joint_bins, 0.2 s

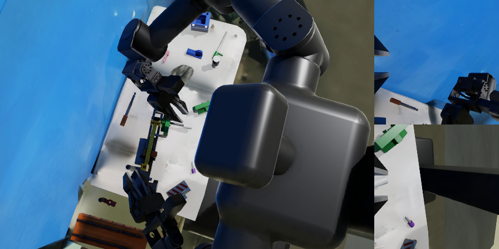R joints -58 -41 96 -80 -11 -50 77, 218 -115 108, -70 28 -66, 22 96 18, 27. L joints 47 51 -8 -138 -18 -1 2, 279 119 217, 75 -62 -23, -60 -49 -63, 23. Camera 124 99 1150, 6 -18 -98, -95 -32 0

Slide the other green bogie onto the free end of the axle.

140 96 120 121 112 112 105 67 117 121 112 156 163 92 123 58
